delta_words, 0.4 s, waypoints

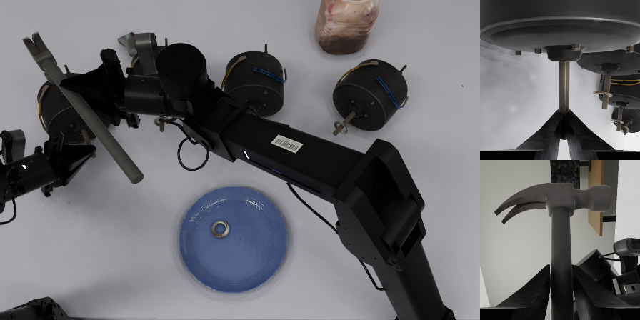R -253 465 336, -100 -4 9, -5 100 -6, 20. L -288 639 321, 60 49 63, 45 -86 24, 8. Camera 701, -1 90 43, 100 1 0

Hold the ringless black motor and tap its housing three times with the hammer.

R right 42 down 5 away 7 tipaway 2 cw 2 tipright 6 close 16 L left 5 up 4 near 6 tipaway 0 open 28
